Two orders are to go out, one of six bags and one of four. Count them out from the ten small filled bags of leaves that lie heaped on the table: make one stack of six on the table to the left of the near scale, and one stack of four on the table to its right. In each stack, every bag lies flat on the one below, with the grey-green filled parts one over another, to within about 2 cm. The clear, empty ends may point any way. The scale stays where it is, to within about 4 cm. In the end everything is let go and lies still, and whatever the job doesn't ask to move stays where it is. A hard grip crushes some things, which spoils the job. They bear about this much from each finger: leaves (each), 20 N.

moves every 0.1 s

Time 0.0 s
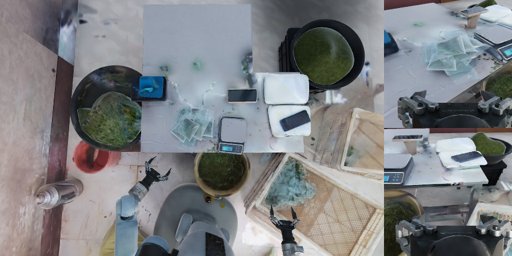C584 R616781179509559580600499490104e555742046 L460784236548560564581498441104e419744099

L507498509497500502500
L514496517495500504500
L529487534493501507500e367416601
L537491538486502511500e364387660
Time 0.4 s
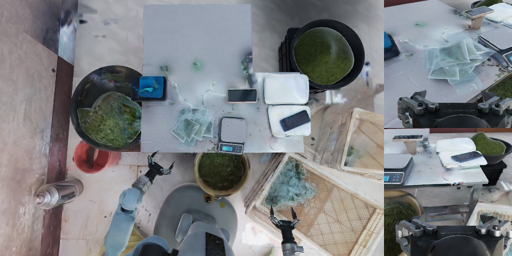C584 R616781179509559580600499490104e555742046 L465780246545564562582498443104e398734117

L547494546480502515500e402376712
L555495555476501519500e454359743
L553496559474501523500e507337746
L548495563473499527500e559322729
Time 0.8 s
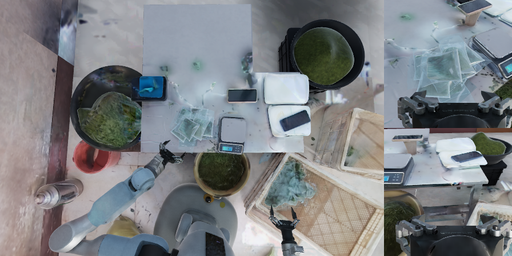C584 R616781179509559580600499490104e555742046 L481777258543577547580492440104e379704168

L536494557478486524500e584342684
L528491552485473520500e596374638
L519493534491464514500e589414596
L513497517495460509500e574450566
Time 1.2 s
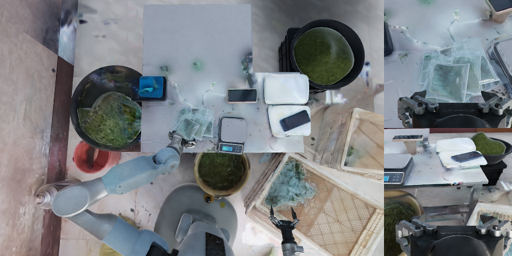C584 R616781179509559580600499490104e555742046 L489775272516590542596497471104e400670210

L507502503497463505500e554480544
L506504498499472502500
L503503500500480500500
L504501501500487500500e509516512
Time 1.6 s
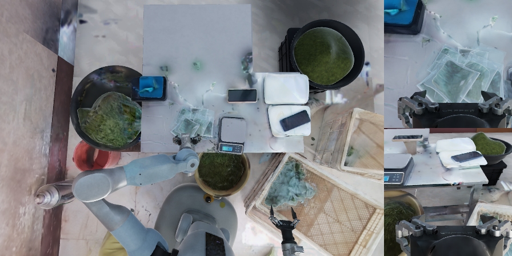C584 R616781179509559580600499490104e555742046 L491775272496590542600500509104e415665223

L501501501500493500500e501516506
L503501500
hold
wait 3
L496505504499506496500
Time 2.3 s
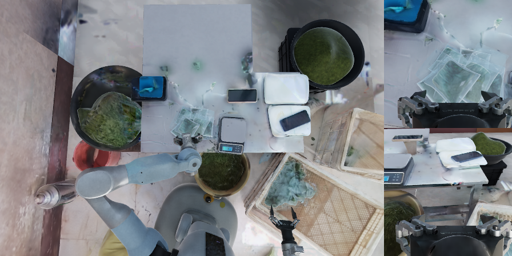C584 R616781179509559580600499490104e555742046 L492776273497591542599498511104e414669223

L493509507498511492500
L487514508497514490495
L488514511497516488495e457528467
L485516512496516487494e463528469
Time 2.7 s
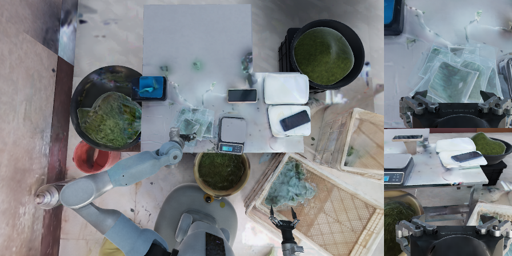C584 R616781179509559580600499490104e555742046 L489781276521591536598482487100e399677213

L487517512496516487500
L490518511497509493500
L495521510498503497500
L505522507
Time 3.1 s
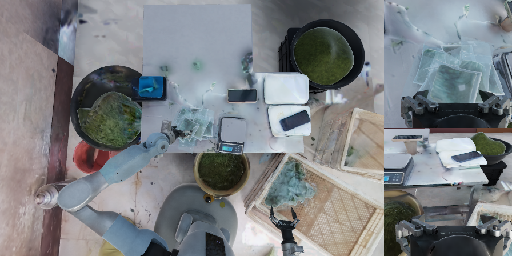C584 R616781179509559580600499490104e555742046 L487788281535589530593472476098e395682209

L504524507
L506523506
L506522506
L503514502500500501494
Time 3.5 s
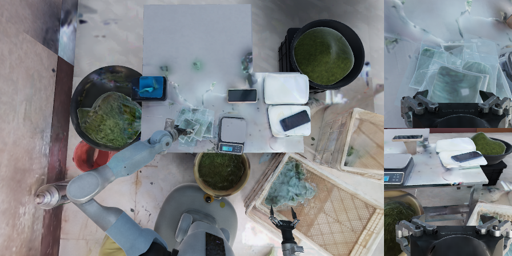C584 R616781179509559580600499490104e555742046 L490796283535589530593472476097e400683215

L500505500500500501494
L499501499500500500488
L500501499500500500488
L500501499500500500488e502496502
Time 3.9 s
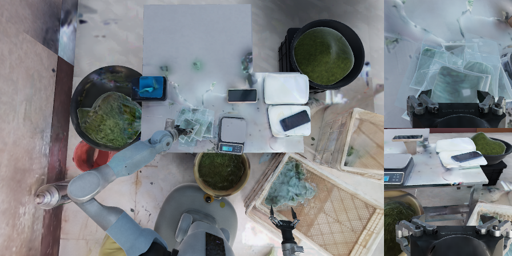C584 R616781179509559580600499490104e555742046 L490797284534589530593472476083e401683216

L500501499499500500488
L501499500500500500488
L500499501500500500488
L500500500500500500488
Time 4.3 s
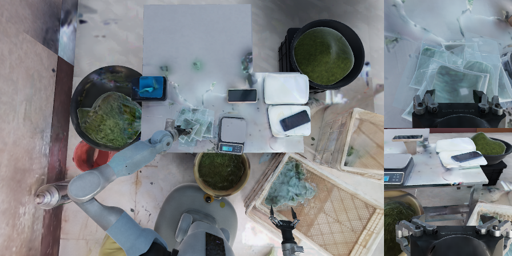C584 R616781179509559580600499490104e555742046 L490797283535589530593472476068e401682216

L500500499500500500488
L500500499500500500488
L500500499500500500494
L500500500500500500494
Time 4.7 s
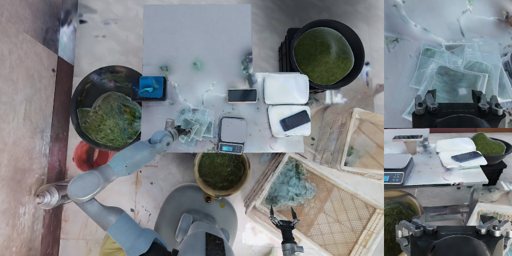C584 R616781179509559580600499490104e555742046 L490797283534589530593472476066e401682216

L500500500500500500494
L500500500500500500504
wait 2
L500493500
L500485500
L498473500
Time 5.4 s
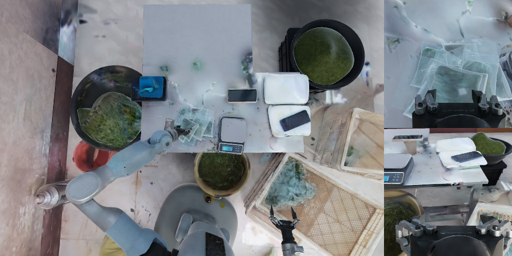C584 R616781179509559580600499490104e555742046 L489793283534589529593472476066e400681214

L495464500
L483465499503512501500
L472471498506524502500
L459482497507527503500
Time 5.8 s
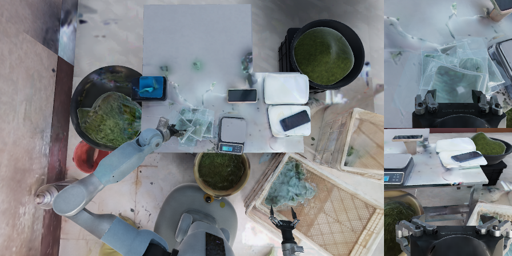C584 R616781179509559580600499490104e555742046 L481782281539589525584477452066e392680204

L454489496507528503500e490474476
L449491496507528504500
L447492498507528504500
L450492497506528503500e492496483
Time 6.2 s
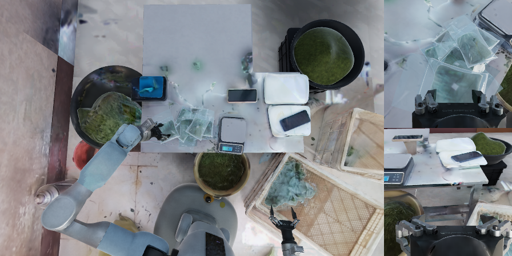C584 R616781179509559580600499490104e555742046 L462779277544589514555486417066e387676195

L450492497507528504500e497489489
L450492498507528505500
L453492497507527504500
L462494500505519503500e497501495
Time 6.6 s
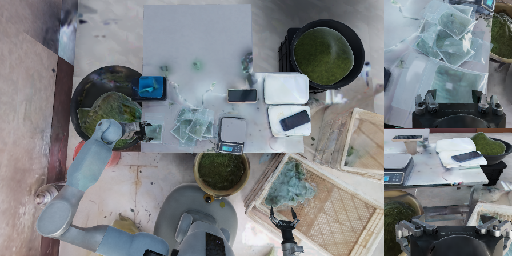C584 R616781179509559580600499490104e555742046 L444776274543590505517497401066e386673192

L474496501503512501500
L488498502502506500500
L495499502
hold
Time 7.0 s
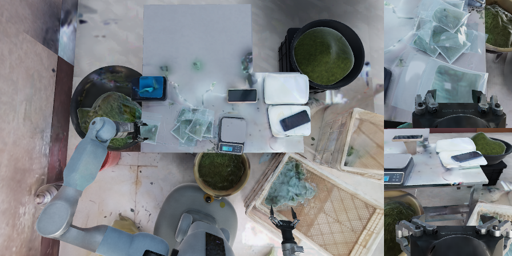C584 R616781179509559580600499490104e555742046 L439775274543590503509499400066e385674191

hold
hold
hold
L500509501
L500518501
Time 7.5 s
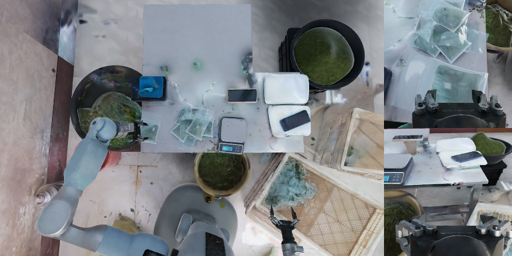C584 R616781179509559580600499490104e555742046 L439777274543590503508500400066e386674192

L499537498
L499549498
L498557495
L497558496
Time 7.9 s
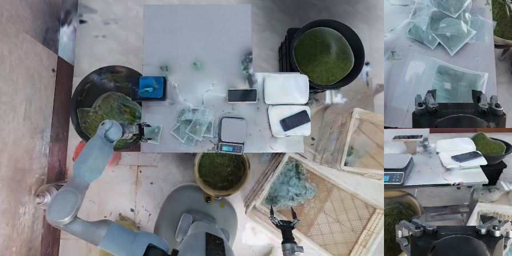C584 R616781179509559580600499490104e555742046 L440796275544590504509500400066e389676199

L497548496
L496536496
L498524499e506509511
L498518500e504508507
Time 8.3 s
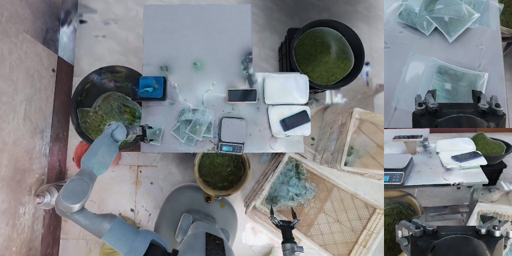C584 R616781179509559580600499490104e555742046 L439810273543590503508499400066e394679207

L499509501500500501525
L500503501500500501525
L501500502501500500518
L500500501501500500505
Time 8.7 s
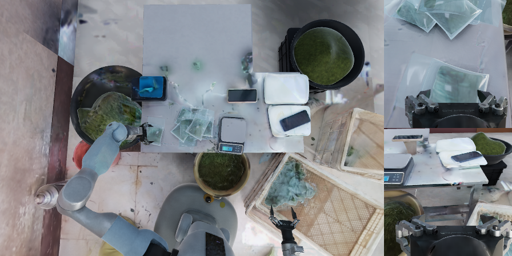C584 R616781179509559580600499490104e555742046 L439811274542591503509500400089e394680207

hold
hold
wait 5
L500489500500500500506
L501477500500500500506
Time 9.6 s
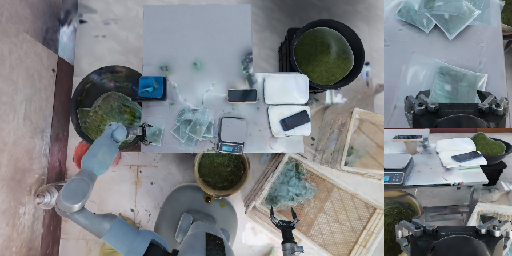C584 R616781179509559580600499490104e555742046 L438809273542591503509500400092e393679205

L513463502500495499513
L524456503499491499510
L546462505499482498507
L560471506498473499500
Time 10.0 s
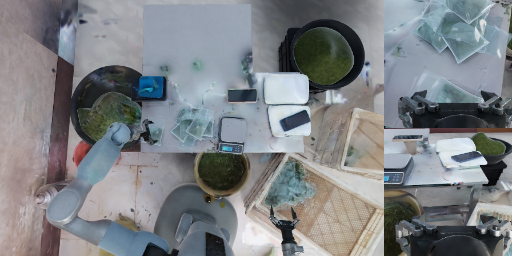C584 R616781179509559580600499490104e555742046 L449794276540591512533498405103e388678198

L569478500497472498500
L571480501497472499500e512492517
L570484499496472500500
L569485498497473500500
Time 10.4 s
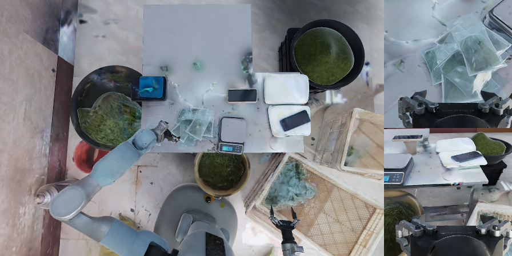C584 R616781179509559580600499490104e555742046 L476786279533591525571494430103e395674206

L567486499497472500500e546471543
L567485499496471500500e559466546
L552488500497477501500e552473536
L538492499498485501500e540485525
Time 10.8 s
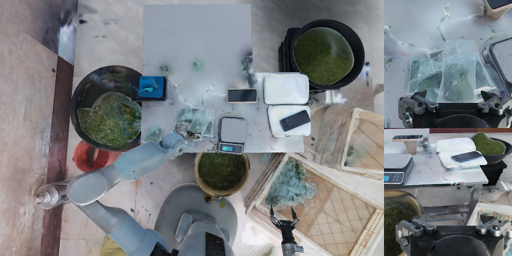C584 R616781179509559580600499490104e555742046 L499781279523592531591491460103e412664220

L518497499499494501500
L505500501
L500501502
hold
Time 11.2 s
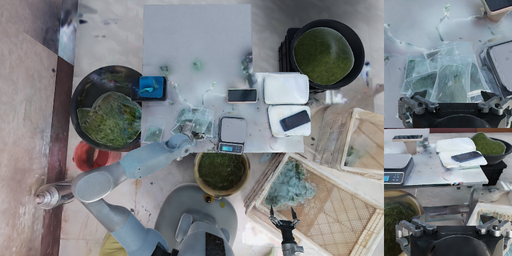C584 R616781179509559580600499490104e555742046 L502780279521593531592491463103e416663222

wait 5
L502508502500499498500
L505517505
L506526506500499498494
L508529507500499497494
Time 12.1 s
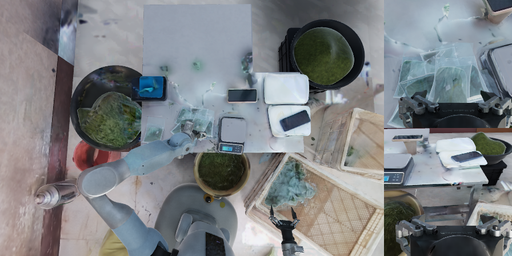C584 R616781179509559580600499490104e555742046 L504788281524592532592488464100e419667225

L505527506499499499494
L504523506
L505518507e508513508
L503517506e506513507
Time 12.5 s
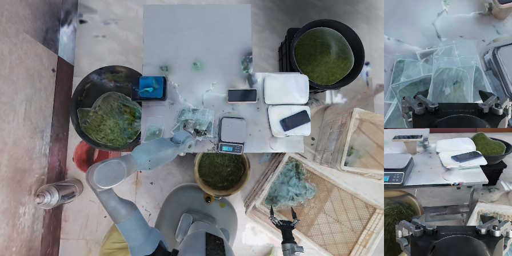C584 R616781179509559580600499490104e555742046 L506797284525592532593487465097e423671229

L502510504500500500494
L501503501500500500494
L500500501500500499488
L500500500500500500488
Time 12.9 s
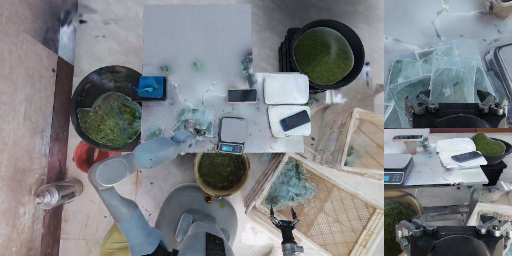C584 R616781179509559580600499490104e555742046 L507798284525592531593487465087e424673230

L499500500500500500488
L500500500500500500488
L500500500500500500488
L500500500500500500488
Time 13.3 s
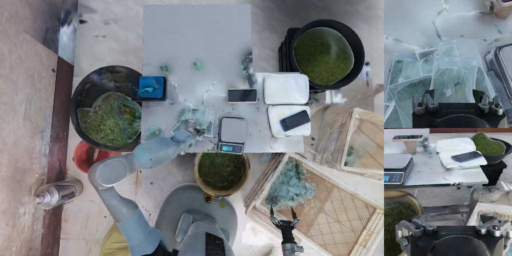C584 R616781179509559580600499490104e555742046 L507798284525592531593487465070e424673230

L500500500500500500488
L500500500500500500488
L500500500500500500488
L500500500500500500494
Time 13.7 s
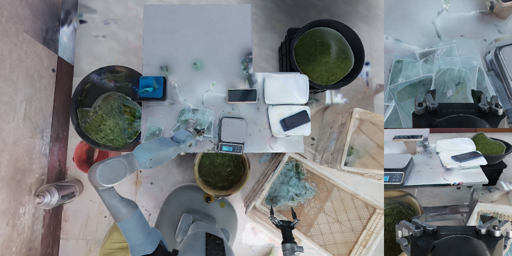C584 R616781179509559580600499490104e555742046 L507798284525592531593487465067e424673230

L500500500500500500494
L500500500500500500494
L500500500500500500504
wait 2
L500492500
L500484500
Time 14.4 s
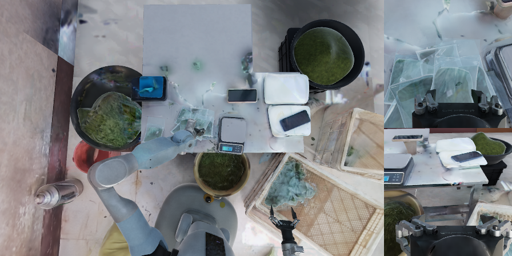C584 R616781179509559580600499490104e555742046 L506797284524592531593487465067e422672229

L496471500
L491464498
L475468497502513500500
L460475493504527500500
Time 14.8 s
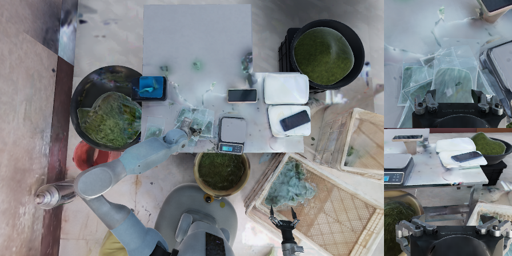C584 R616781179509559580600499490104e555742046 L499784284529591529586489450067e412668221

L444487491503530501500
L442492489503530500500
L438495491503529500500e467501462
L436495491503531501500e477494468
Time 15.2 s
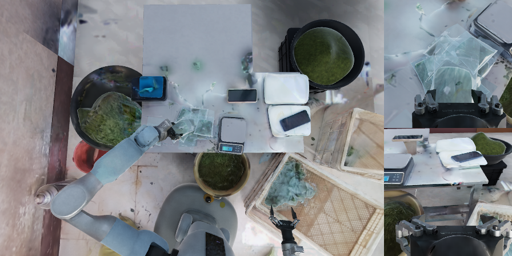C584 R616781179509559580600499490104e555742046 L477781278540590517554492416067e395671205

L432494493503532502500
L432494494503530501500
L435494496504528501500
L438495496504527501500
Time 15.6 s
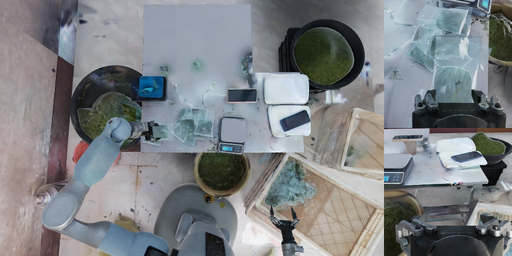C584 R616781179509559580600499490104e555742046 L451779274543590501508498400067e389671197

L453496498503520501500
L466498500502513501500
L484499500501507500500
L494500501
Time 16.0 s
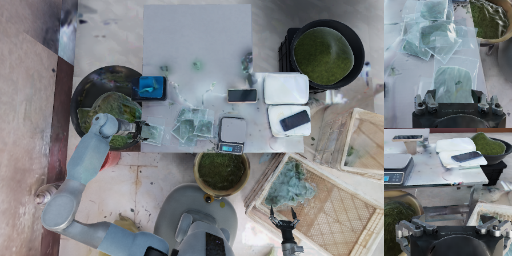C584 R616781179509559580600499490104e555742046 L440778273542590497491500400067e389672197

hold
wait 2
L499511499
L499522499
L499542498
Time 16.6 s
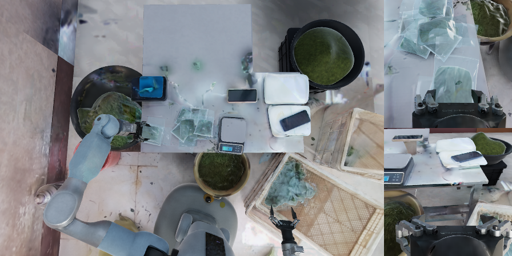C584 R616781179509559580600499490104e555742046 L440785274543590497491501400067e390673199

L499555498
L496553495
L496543495
L498528499
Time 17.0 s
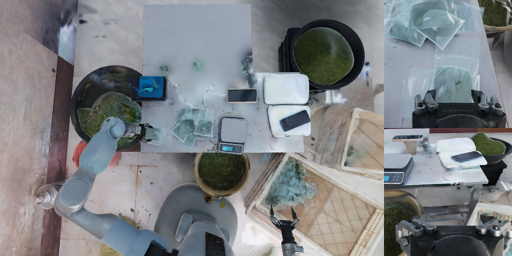C584 R616781179509559580600499490104e555742046 L439803273543590496491500400067e395676208

L498521499
L499510501500499500524
L499503500499499501524
L500500501500500500518
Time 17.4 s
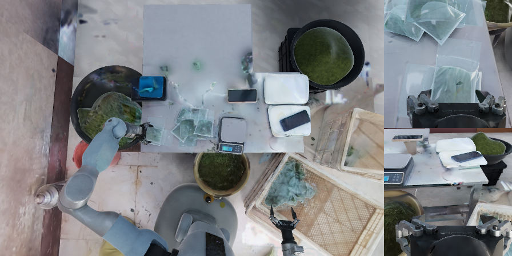C584 R616781179509559580600499490104e555742046 L439807273542591496492500400087e397677210

L501500501500500500505e498503498
hold
hold
hold
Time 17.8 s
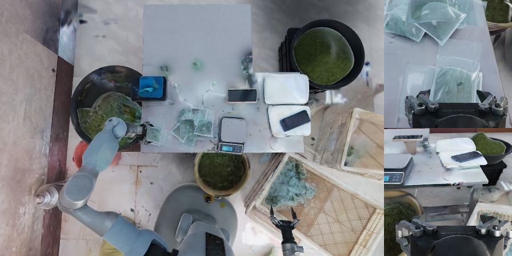C584 R616781179509559580600499490104e555742046 L439807273542591496492500400090e396678210

hold
hold
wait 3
L500488500500500500506
L501477500500500500506
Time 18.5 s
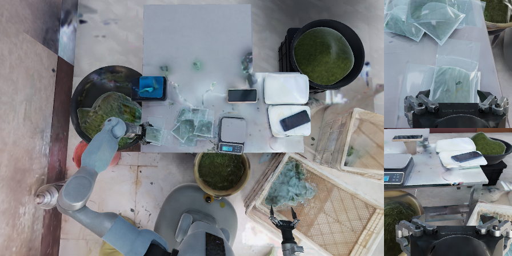C584 R616781179509559580600499490104e555742046 L439804273542591496492499400092e395677208

L515464504501501499512
L526458505501502499510
L547466509501503499506
L562478511501504500500
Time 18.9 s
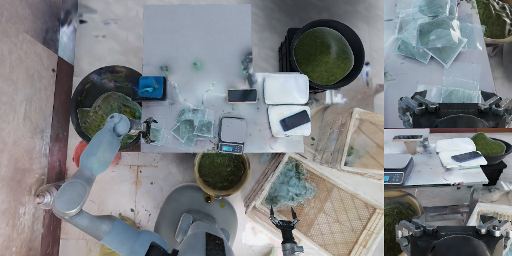C584 R616781179509559580600499490104e555742046 L452791276542591496490500400103e397672208

L571486510500506500500
L571490509500505500500e532494530
L570491510500505500500e534497530
L572490510499505499500
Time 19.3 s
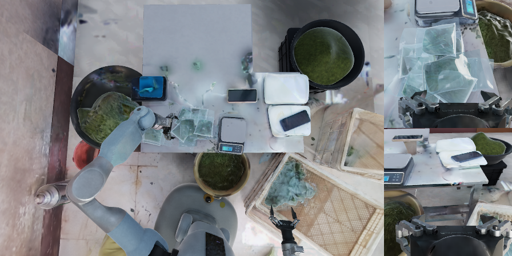C584 R616781179509559580600499490104e555742046 L481786280542591492484499401103e411668220

L569490512500504500500
L566491513501504500500
L549494510501503500500
L534496508
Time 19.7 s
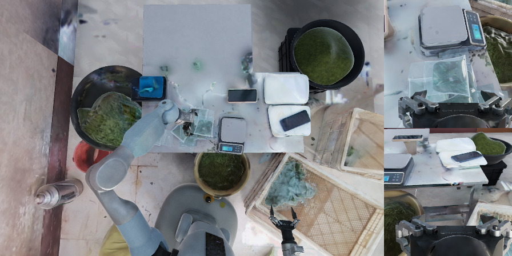C584 R616781179509559580600499490104e555742046 L505782284541591491479500402103e426667229

L515498505
L505499502e501504502
Le497504500
hold
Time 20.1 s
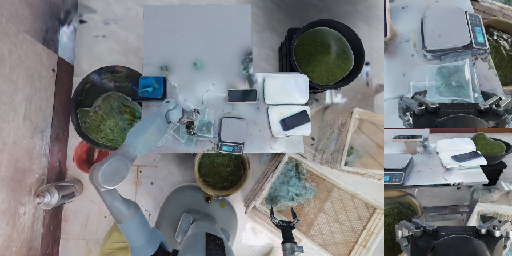C584 R616781179509559580600499490104e555742046 L507782285541591491479500402103e428668231

hold
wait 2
L504508502496503500500
L508516504493505500500
L510523507492505501494
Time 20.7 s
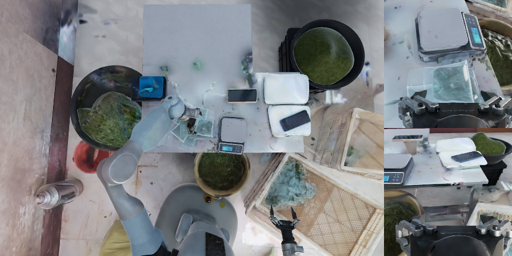C584 R616781179509559580600499490104e555742046 L509786285541590482474493404102e434672234

L510525507492505501494
L510524505496503500495
L508522502
L508519498
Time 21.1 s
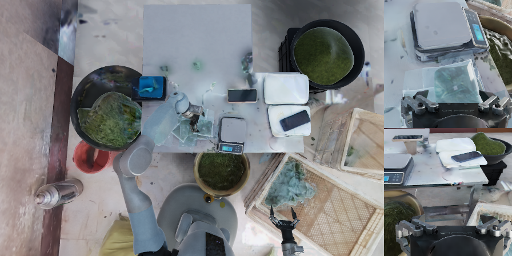C584 R616781179509559580600499490104e555742046 L513795286539589476470488405097e443680238

L510519495
L509518495
L508517494
L505510497500500500494
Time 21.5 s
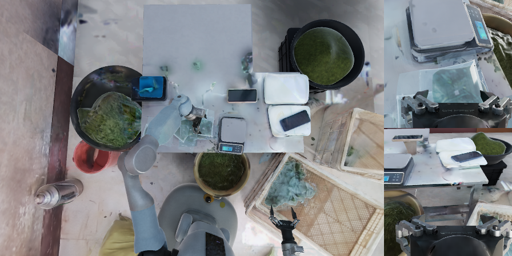C584 R616781179509559580600499490104e555742046 L516802284539589476470487405097e446684239

L503503499500500500494
L501500501501499500488
L501500500500500500488
L501499498500500500488
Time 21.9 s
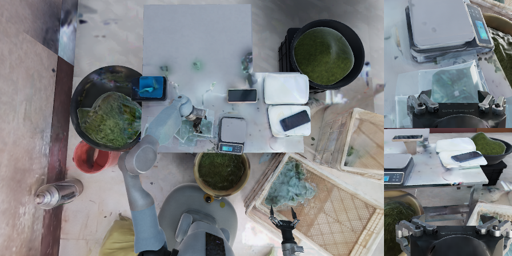C584 R616781179509559580600499490104e555742046 L516802284539589476471488405083e446684239

L501500500500500500488
L500500499500500500488
L500500500500500500488
L500500500500500500488
